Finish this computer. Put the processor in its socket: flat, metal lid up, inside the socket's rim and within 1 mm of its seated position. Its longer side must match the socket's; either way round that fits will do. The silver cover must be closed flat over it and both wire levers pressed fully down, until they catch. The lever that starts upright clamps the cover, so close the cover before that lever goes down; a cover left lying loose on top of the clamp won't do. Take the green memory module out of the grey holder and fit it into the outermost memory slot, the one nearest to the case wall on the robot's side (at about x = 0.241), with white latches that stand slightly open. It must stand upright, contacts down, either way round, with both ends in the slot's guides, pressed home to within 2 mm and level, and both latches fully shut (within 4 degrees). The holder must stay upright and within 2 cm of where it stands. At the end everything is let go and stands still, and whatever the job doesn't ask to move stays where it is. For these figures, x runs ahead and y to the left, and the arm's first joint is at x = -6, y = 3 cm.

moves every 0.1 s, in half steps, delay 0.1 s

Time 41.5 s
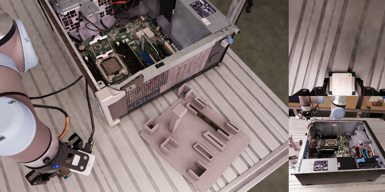C563 R449657275500600500569500573055

hold
hold
hold
hold
R498502499
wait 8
R500500500500500500493
R500500500500500500493
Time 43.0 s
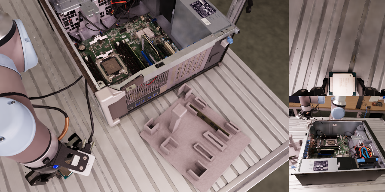C563 R449657274500600500569500573056

R501500498500500500493
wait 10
R499500502
R499502502
hold
hold
hold
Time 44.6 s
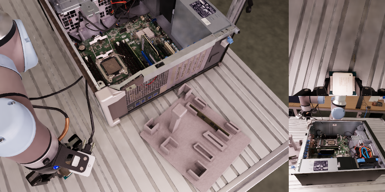C563 R449657274500600499569500573049

hold
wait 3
R500500500500500500460
R500500500500500500460
R500500500500500500460
hold
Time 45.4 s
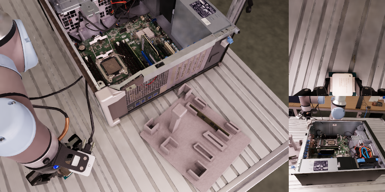C563 R449657274500600499569500573048

R500500500500500500460
R500500500500500500460
R500500500500500500460
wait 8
R500494500
R500488500
R500484500
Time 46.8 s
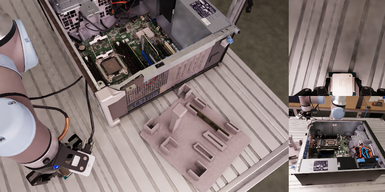C563 R449657274500600500569500573048

R501480498
R504484497
R502488496
R502492496
R501494498
